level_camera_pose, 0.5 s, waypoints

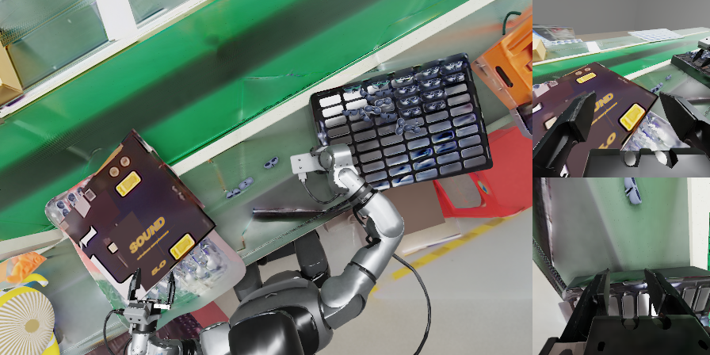R 110 937 56, -19 98 2, -18 -6 98, 44. L -307 829 -238, 8 24 97, 100 -4 -7, 80. Camera 1032, -3 100 1, 100 3 0
R527734264481598502482494598044 L423707190508524597600496493080

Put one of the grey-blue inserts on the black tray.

R511736258481598500467493594044
